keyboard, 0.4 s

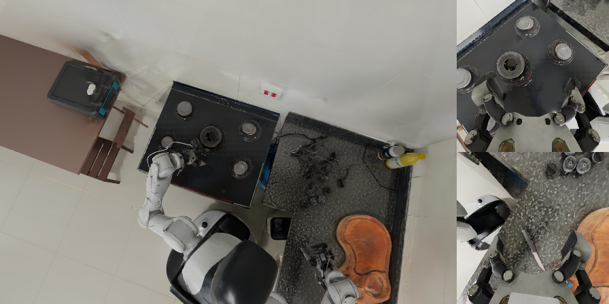R 446 1267 -232, -14 82 56, 96 -3 29, 120. L -142 1217 269, 70 60 39, 48 2 -88, 120. Camera 1406, 0 98 22, 100 0 0

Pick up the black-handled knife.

R> d7 f38 s14 k19 q8 l6
